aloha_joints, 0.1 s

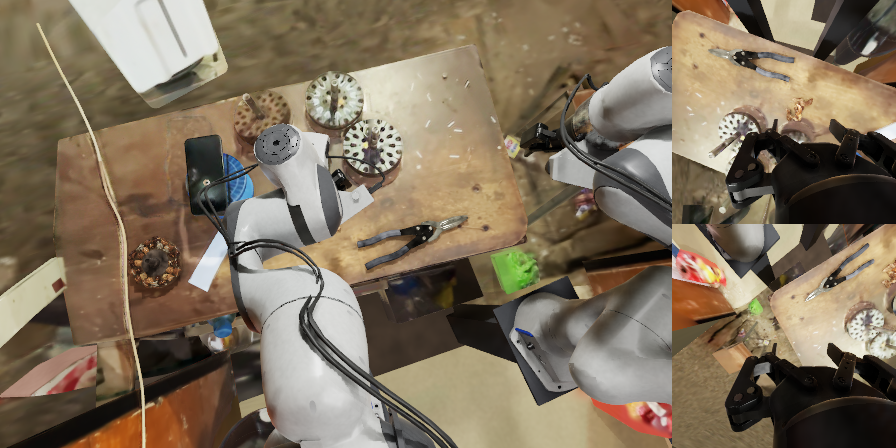R joints 24 -46 -29 -155 -22 111 49, 325 -303 290, 0 0 -100, 62 78 0, 87. L joints -34 -1 19 -140 -12 133 -18, 430 118 161, -14 -12 -98, -19 98 -9, 88. Camera 241 167 1133, 15 -6 -99, -39 -92 0
[-0.590, -0.018, 0.330, -2.435, -0.206, 2.316, -0.322, 1.00, 0.414, -0.811, -0.499, -2.703, -0.392, 1.930, 0.850, 0.99]

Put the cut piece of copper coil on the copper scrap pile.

[-0.602, -0.008, 0.340, -2.424, -0.191, 2.304, -0.351, 1.00, 0.414, -0.811, -0.499, -2.703, -0.392, 1.930, 0.850, 0.98]
